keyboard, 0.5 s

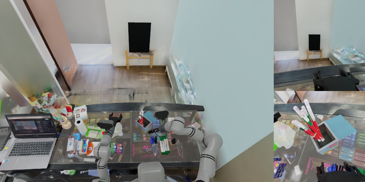R 124 984 505, -30 90 32, 93 20 32, 61. L -156 937 620, 14 29 95, 99 -2 -14, 62. Camera 1091, 0 73 68, 100 0 0

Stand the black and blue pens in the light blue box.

R> d5 f18 s14 k14 e6 l8
